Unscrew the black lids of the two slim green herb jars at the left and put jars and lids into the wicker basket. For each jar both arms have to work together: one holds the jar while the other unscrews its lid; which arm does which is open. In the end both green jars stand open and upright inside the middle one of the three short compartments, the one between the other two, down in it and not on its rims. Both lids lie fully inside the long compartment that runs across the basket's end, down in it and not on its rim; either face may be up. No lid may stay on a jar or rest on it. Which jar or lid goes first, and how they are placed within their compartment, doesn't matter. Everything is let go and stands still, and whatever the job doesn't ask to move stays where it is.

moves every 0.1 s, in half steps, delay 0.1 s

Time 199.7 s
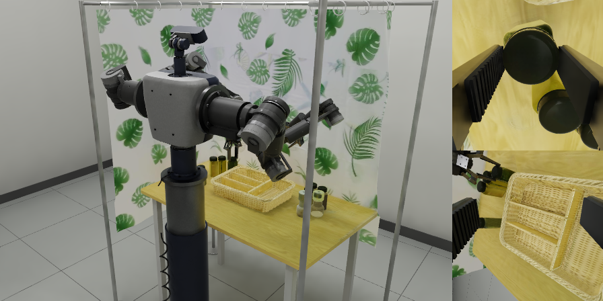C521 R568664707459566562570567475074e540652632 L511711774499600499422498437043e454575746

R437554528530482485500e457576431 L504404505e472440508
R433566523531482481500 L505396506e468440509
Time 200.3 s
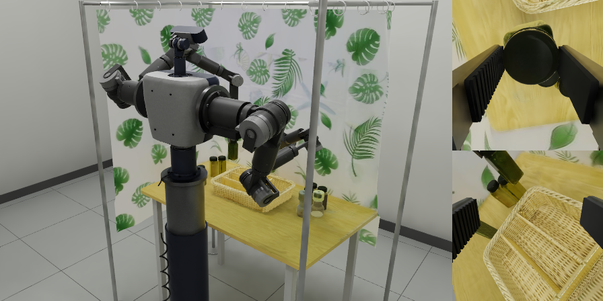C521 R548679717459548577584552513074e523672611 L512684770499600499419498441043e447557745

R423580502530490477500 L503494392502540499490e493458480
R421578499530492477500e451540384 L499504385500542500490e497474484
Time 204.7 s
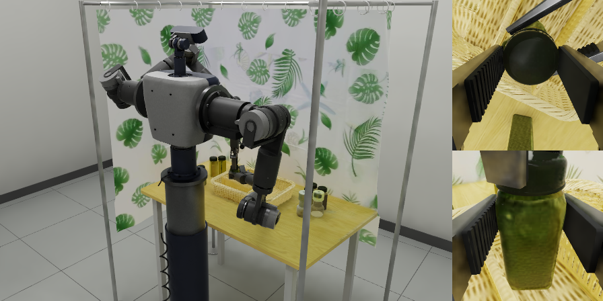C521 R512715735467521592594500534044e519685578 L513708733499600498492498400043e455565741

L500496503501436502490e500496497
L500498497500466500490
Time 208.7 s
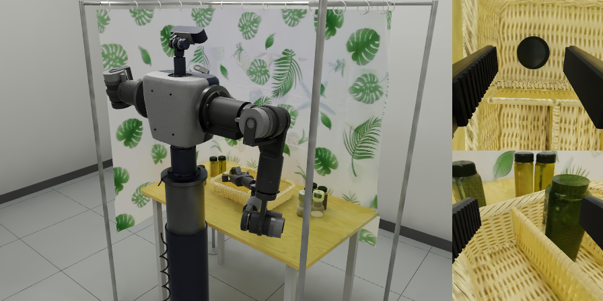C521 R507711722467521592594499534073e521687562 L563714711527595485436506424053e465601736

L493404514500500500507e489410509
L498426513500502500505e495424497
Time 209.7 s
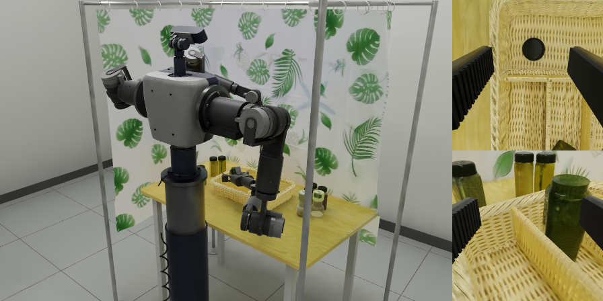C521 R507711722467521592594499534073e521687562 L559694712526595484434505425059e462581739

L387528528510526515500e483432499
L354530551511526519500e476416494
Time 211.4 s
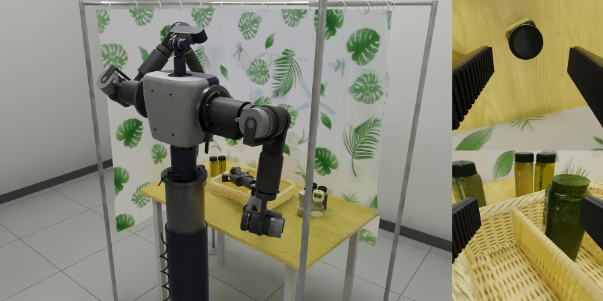C521 R506711721466521592594500534073e521687562 L469695745490599493423488437059e445538730

R533476508503500500500e467496520
R552470506506500498500e452492527
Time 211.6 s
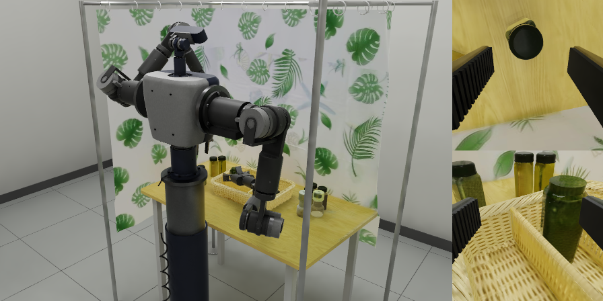C521 R508710722466521592594499535073e519687564 L469695745490599493423488437059e445538730

R566476497e444488532
R568484484503504500500e439484536
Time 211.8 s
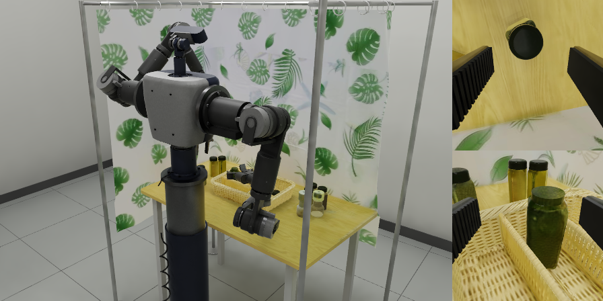C521 R512707722465520592593498536073e516687566 L469695745490599493423488437059e445538730

R572494473e437482538
R563508460497504503500e443480538
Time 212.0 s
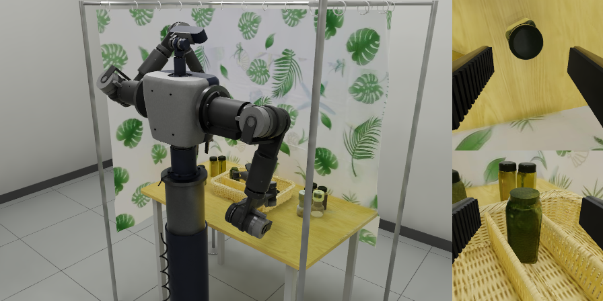C521 R521706719466519592593497536073e508685570 L469695745490599493423488437059e445538730

R553518452495502504500e452480536
R542522451495502504500e461482531
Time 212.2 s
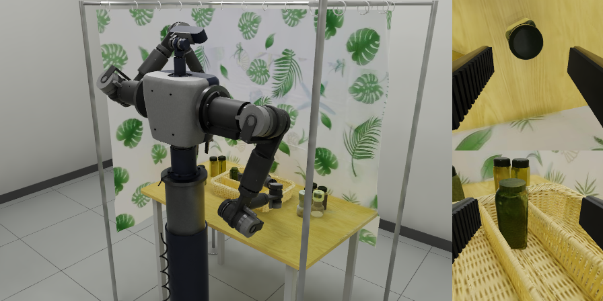C521 R526707715466520592593498536073e502683574 L469695745490599493423488437059e445538730

R529518457495504504500e467484523
R516512473e478490514
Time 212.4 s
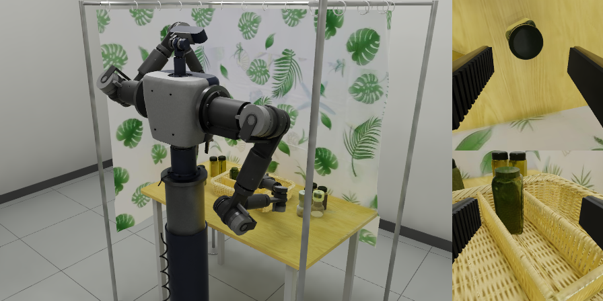C521 R530709710466521592594499535073e499681577 L469695745490599493423488437059e445538730

R508504491e492496506
R502500499
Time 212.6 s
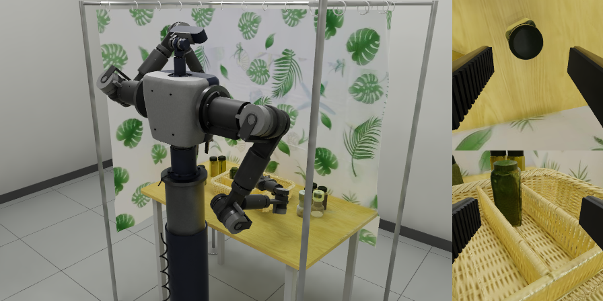C521 R531710707467522592594500534073e497680578 L469695745490599493423488437059e445538730

hold
hold
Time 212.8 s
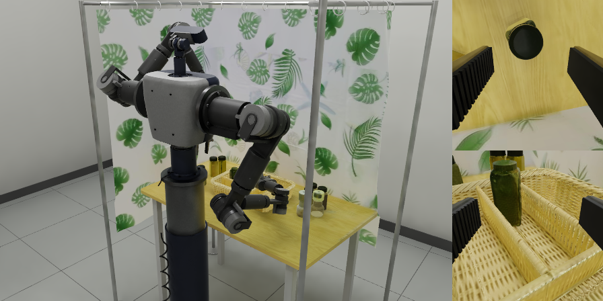C521 R532710707467522592594500534073e496680578 L469695745490599493423488437059e445538730

hold
L498526501
L497550500500500497500
L493566495502500496500
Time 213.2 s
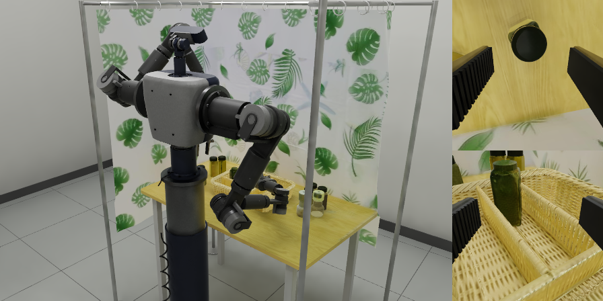C521 R532710707467522592594500534073e496680578 L470698746491599493423489437059e447540731

L490572495
L490560495e520546517
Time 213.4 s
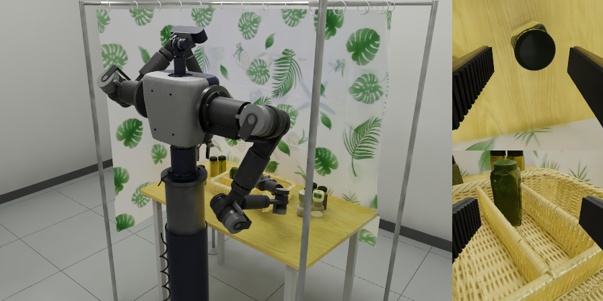C521 R532710707467522592594500534073e496680578 L470705746493600494423491437059e449544732

L495546497e511538519
L497526497500500500496
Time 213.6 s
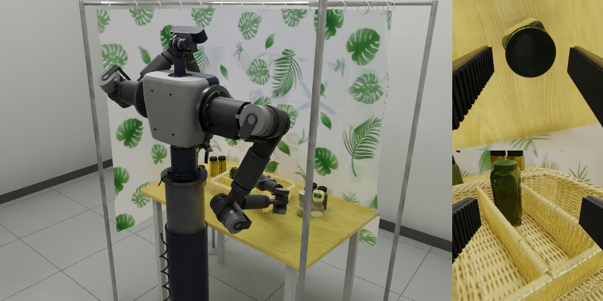C521 R532710707467522592594500534073e496680578 L469711745492600494423490437059e452548733

L497510497
L499504498500500500471
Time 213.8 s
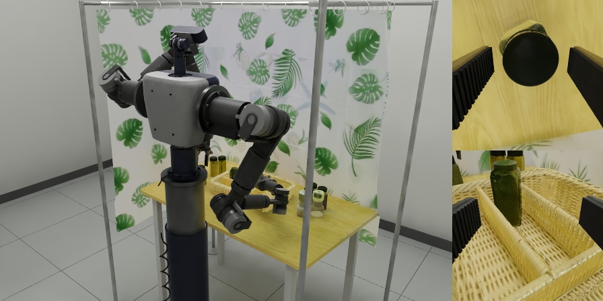C521 R532710707467522592594500534073e496680578 L469713745493600494423490437058e452550734

L500504500500500500473e492504512
L500502500500500500484e492502512
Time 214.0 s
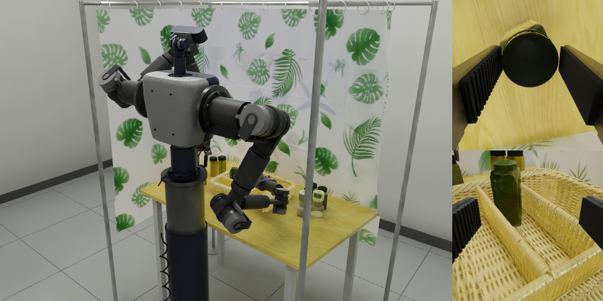C521 R532710707467522592594500534073e496680578 L469713745493600494423491437045e452550734

L500500500500500500486
L500500500500500500486
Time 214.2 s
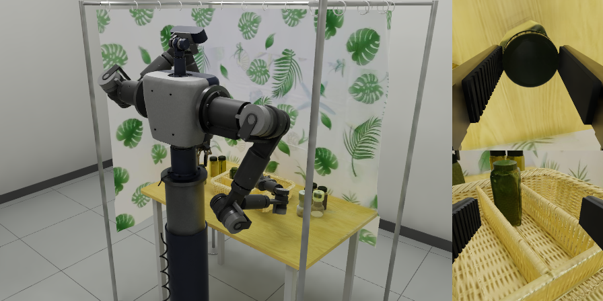C521 R532710707467522592594500534073e496680578 L469713746493600495423491437044e452550734

L504502502500500500486
hold
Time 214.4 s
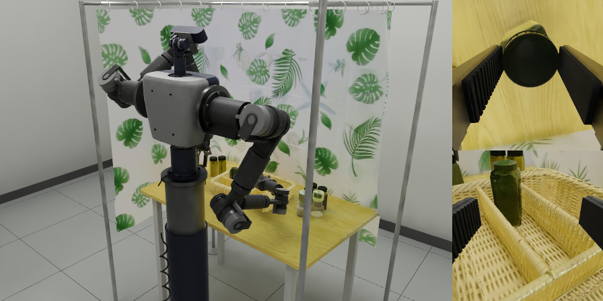C521 R532710707467522592594500534073e496680578 L468713746493600495423491437044e451550735

hold
hold
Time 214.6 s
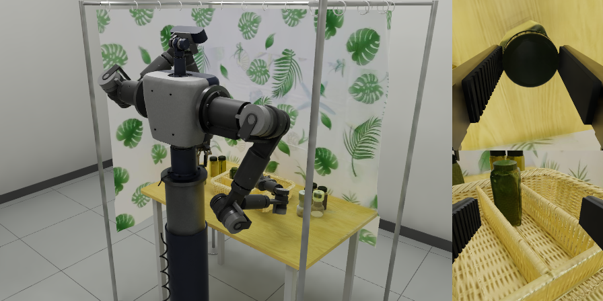C521 R532710707467522592594500534073e496680578 L469713746492600495423491437044e451550735

hold
L499472498
L499442498
L504414502
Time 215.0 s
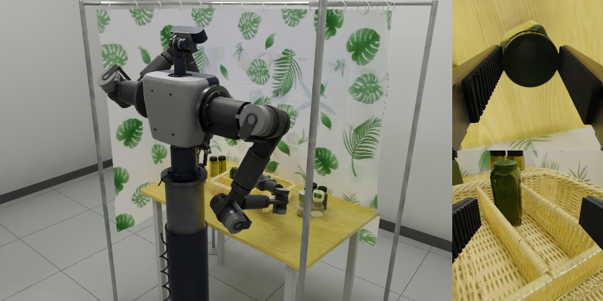C521 R532710707467522592594500534073e496680578 L468710745492600494423490437045e450547734

L505400503498500501490
L506394508e441430492
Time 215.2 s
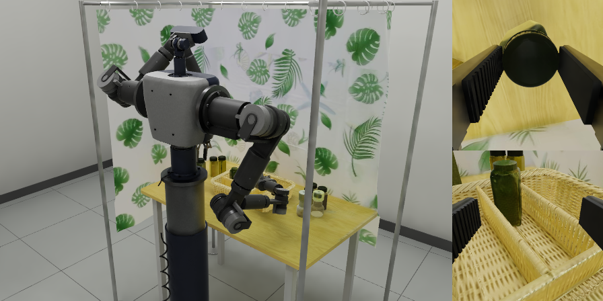C521 R532710707467522592594500534073e496680578 L468700744491599493423489437045e447541731

L511394504499500498490e430434502
L544412486499514498490
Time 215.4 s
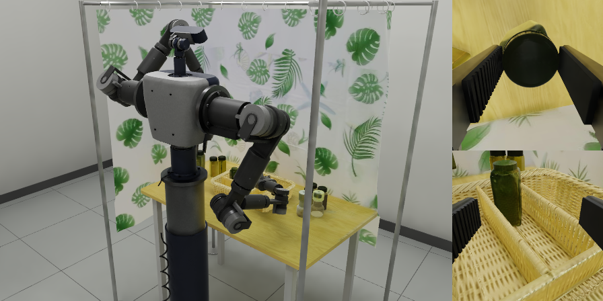C521 R532710707467522592594500534073e496680578 L468692745490599493423488437045e443535730

L576434472500528497490
L601464461502536496490
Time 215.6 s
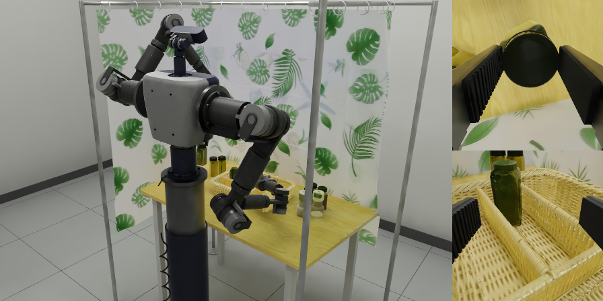C521 R532710707467522592594500534073e496680578 L473681743490599493419487443045e438530728

L614488455502542496490e534532506
L617500450500544497490e540548519
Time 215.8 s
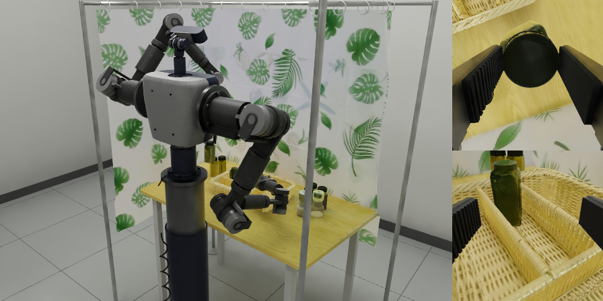C521 R532710707467522592594500534073e496680578 L484678739490599496411489455045e441531727

L621502444497544497490
L618502447499542498490
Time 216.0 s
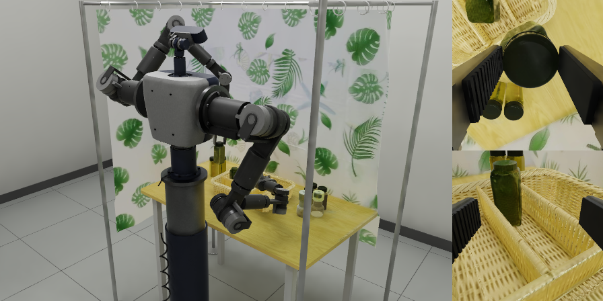C521 R532710707467522592594500534073e496680578 L496677735491600497405490470045e445536728

L615502447499542498490
L612508446499542498490e556582507
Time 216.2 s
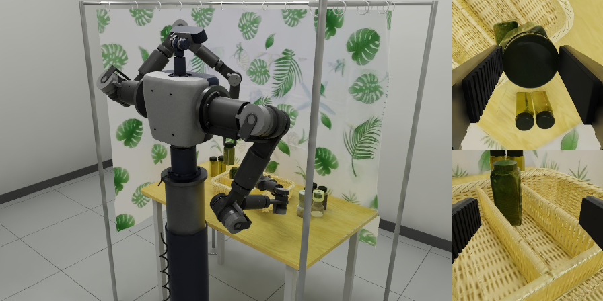C521 R532710707467522592594500534073e496680578 L508677730491600498401491486045e452542727

L608514450502540499490e556594507
L567546461497524500490
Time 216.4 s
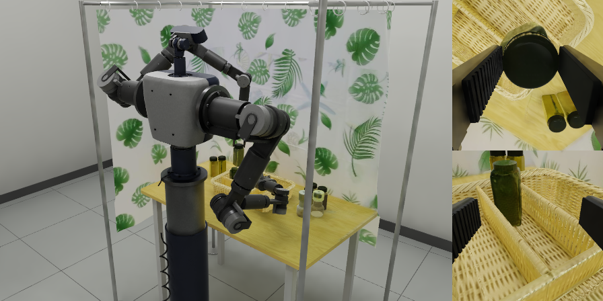C521 R532710707467522592594500534073e496680578 L520677726491600501400491502045e458550727

L526572478497508500490
L505570493
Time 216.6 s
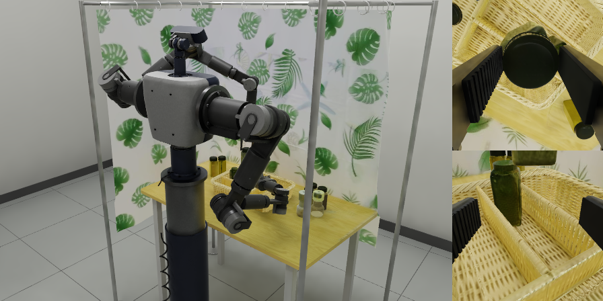C521 R532710707467522592594500534073e496680578 L526683722492600501401492510045e462558727

L499562496e506558529
L497534497e501538526
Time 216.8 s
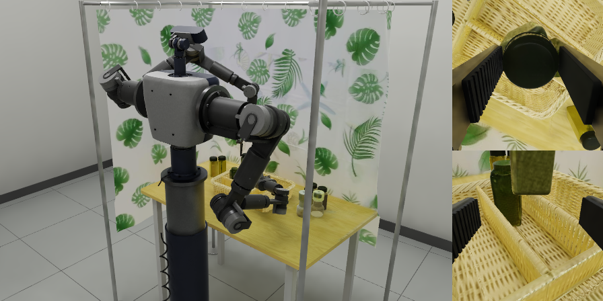C521 R532710707467522592594500534073e496680578 L526690722491600501401491511045e464563728

L496510495
hold
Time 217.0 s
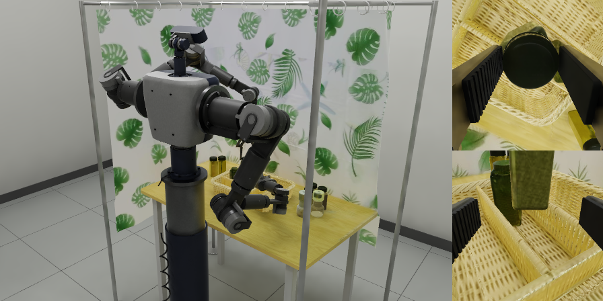C521 R532710707467522592594500534073e496680578 L526693721491600501401491510045e464567731

hold
hold
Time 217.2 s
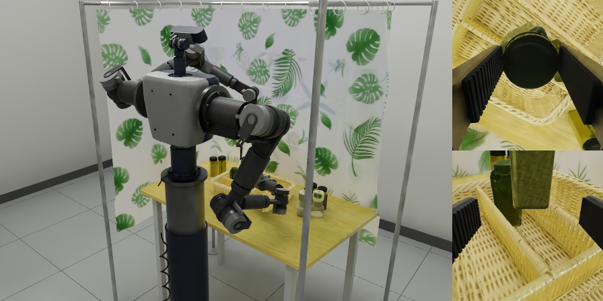C521 R532710707467522592594500534073e496680578 L526693722491600501401491510045e464567731

hold
R496508517 L499522498500496500490
R490514535 L499542498500494500490
R487512543e531512497 L497552497e503552521
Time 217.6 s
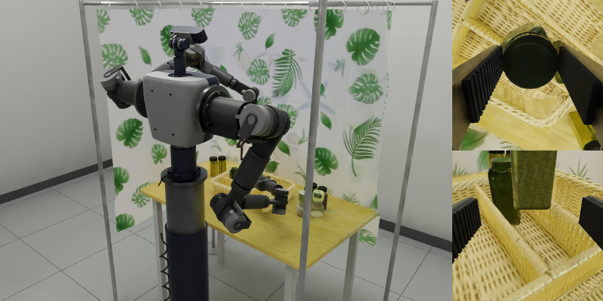C521 R531712709467522592594500534073e497680579 L526695721492600500401492509045e464569731

R485510544e541516489 L497556497e499564527
R481516537 L498556491
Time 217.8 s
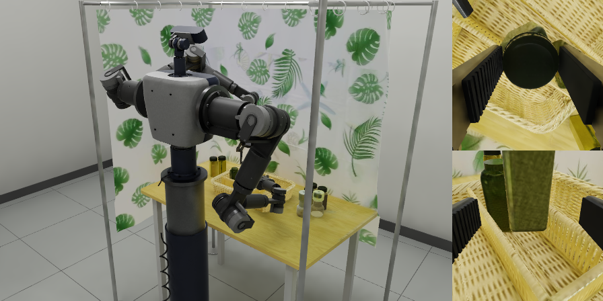C521 R530712714468522592594500533073e499680579 L526701722491600502401491508045e464574733

R483512538 L496550495
R484508537e533510501 L496528498
